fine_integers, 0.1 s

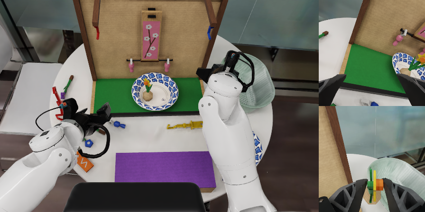R 529 -283 233, 81 -43 -41, -46 -89 2, 19. L 460 131 123, 86 -21 -47, 1 -91 42, 70. Camera 3 -3 847, 53 -8 -84, -6 -100 6
52893,-28309,23285,23635,-5636,15243,1853,45966,13063,12267,23977,3136,13524,7000

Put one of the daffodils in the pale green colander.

52028,-30968,23958,23522,-5546,15480,0,45966,13064,12267,23977,3136,13524,7000
